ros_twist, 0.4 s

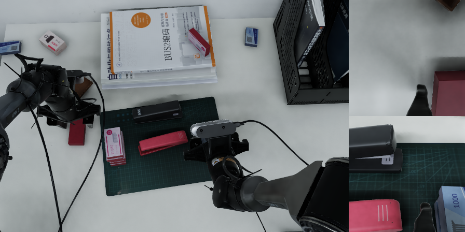R 280 -107 47, 76 8 -64, 11 -99 1, 57. L 327 216 21, 0 -1 -100, -2 -100 1, 57. Camera -3 -10 854, 38 -2 -93, -3 -100 0

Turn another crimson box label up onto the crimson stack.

right_twist: {linear: {x: 0.000, y: 0.000, z: -0.001}, angular: {x: -0.01, y: 0.00, z: 0.00}}
right_gripper: {position: 0.059}
left_twist: {linear: {x: 0.001, y: 0.000, z: -0.001}, angular: {x: 0.00, y: 0.00, z: 0.00}}
left_gripper: {position: 0.036}
